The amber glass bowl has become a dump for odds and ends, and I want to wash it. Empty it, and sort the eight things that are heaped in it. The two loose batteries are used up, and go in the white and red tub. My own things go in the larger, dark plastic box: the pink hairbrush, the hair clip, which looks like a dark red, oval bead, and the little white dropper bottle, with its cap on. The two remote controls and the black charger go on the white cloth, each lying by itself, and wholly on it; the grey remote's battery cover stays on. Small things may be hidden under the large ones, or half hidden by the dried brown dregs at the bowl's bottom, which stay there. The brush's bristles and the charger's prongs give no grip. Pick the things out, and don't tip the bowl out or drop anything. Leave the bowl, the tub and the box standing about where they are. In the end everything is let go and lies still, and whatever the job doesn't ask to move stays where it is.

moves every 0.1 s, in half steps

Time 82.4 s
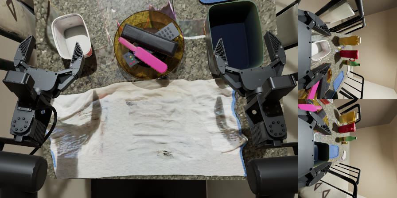C588 R556665299486525596599499515108e570659154 L445671299516530594599499484108e426659155

R485506494489498491495
R471512489478496482495
R452504487471492475489e546508573
R444504486467488472491e540510608
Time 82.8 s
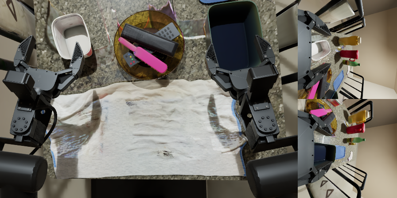C588 R551671295489546588598489518101e574660163 L445671299516530594599499484108e426659155

R440498489467484472487
R439496491467484474490
R445490490471482475487
R474494501478490482491e592440639
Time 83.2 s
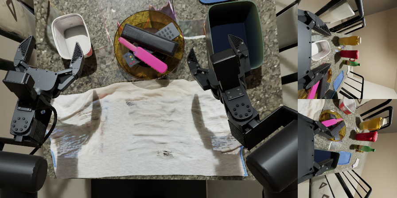C588 R539672293488562577593480531088e578660184 L445671299516530594599499484108e426659155

R477506489465490476494e577422664
R468506481452486469491e580390694
R457508475442480464492e600330724
R460510470433476457487e585294740
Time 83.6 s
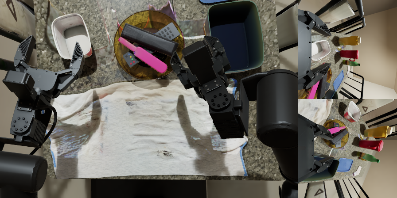C588 R525674290482573566587480545076e587649206 L445671299516530594599499484108e426659155

R484522468426476448490e550278734
R507530471423480442487e503286709
R518528480427480444491e457308676
R507518493438480453487e419340638
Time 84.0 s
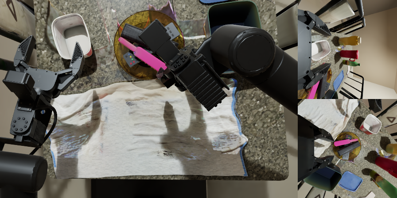C588 R517681281493597524572488569062e585623236 L445671299516530594599499484108e426659155

R482508504454478467491e393380601
R460508500462476482487
R455512491460476486490
R471508495477486493494
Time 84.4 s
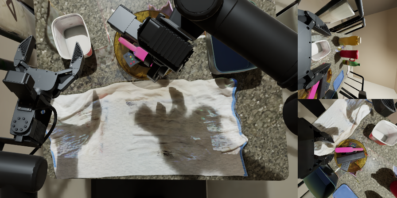C588 R509684278502600496560502580048e565606249 L445671299516530594599499484108e426659155

R495496509491492493500e458430519
R508492513499498494500e481466508
R507496507
hold
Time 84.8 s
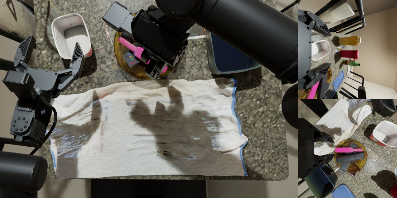C588 R509683280505600494558502581047e561598251 L445671299516530594599499484108e426659155

hold
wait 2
R496516500512498499500
R492534501524496499500
R491552489528494499494
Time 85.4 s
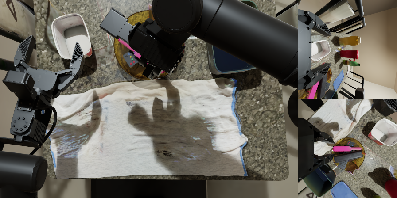C588 R508687281506600507557491582047e564600251 L445671299516530594599499484108e426659155

R491560489532494496494e533524490
R495560489520496498495e517520494
R506554495508496499500
R506540501
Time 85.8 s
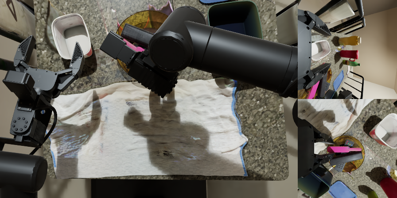C588 R507698281506598520555480581042e568605249 L445671299516530594599499484108e426659155

R504530496
R502516500
R500508500
R500504500500500500475
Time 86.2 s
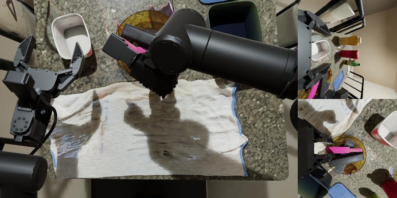C588 R507700281506598520555480581038e568607249 L445671299516530594599499484108e426659155

R500502498500500500475
R500502498500500500481
R500502498500500500487
R500502498500500500487
R500502498500500500487
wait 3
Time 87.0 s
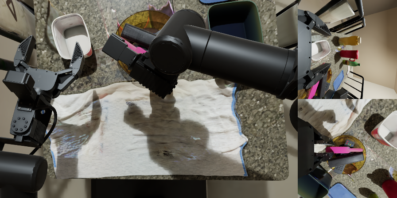C588 R507701281506598520555480581030e568607249 L445671299516530594599499484108e426659155

hold
hold
hold
R500470500500504500490
R500442500498506500490
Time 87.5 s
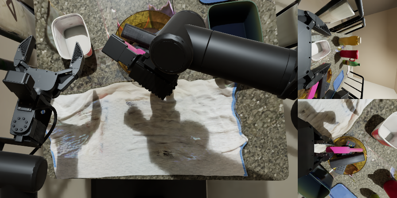C588 R507698279507598518556481581030e569606249 L445671299516530594599499484108e426659155

R530432513498512504490 Le470492501
R563436521499520508490 Le460490502
R595456524497524506490 L516508500492506515500
R601470523497524506490 L530512501483512528500
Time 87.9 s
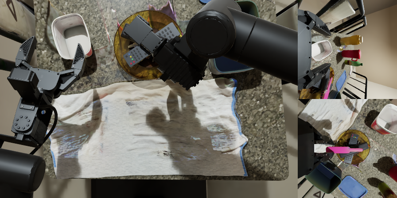C588 R521688282505599514567486573030e581600246 L446674299515536592598505482108e420658159

R605478518495524507490 L547500507480520538492
R607478518495522507490 L553498510477524547492
R607476520495522507490 L560496511477530547488
R607476522496524504490 L560496511477534545492
